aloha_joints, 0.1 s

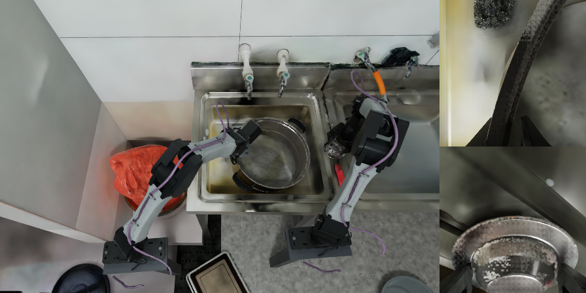R joints -27 128 91 -64 -4 29, 336 -465 171, -13 15 -98, -82 -57 2, 58. L joints -51 139 103 -37 -16 -46, 365 -64 151, 39 -4 -92, -5 -100 3, 15. Camera -127 23 1137, 46 -2 -89, -7 -100 -1
[-0.883, 2.419, 1.791, -0.649, -0.273, -0.802, 0.16, -0.464, 2.230, 1.593, -1.118, -0.076, 0.498, 0.65]

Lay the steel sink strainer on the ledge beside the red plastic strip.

[-0.887, 2.467, 1.765, -0.498, -0.199, -0.813, 0.00, -0.464, 2.230, 1.593, -1.118, -0.076, 0.498, 0.19]
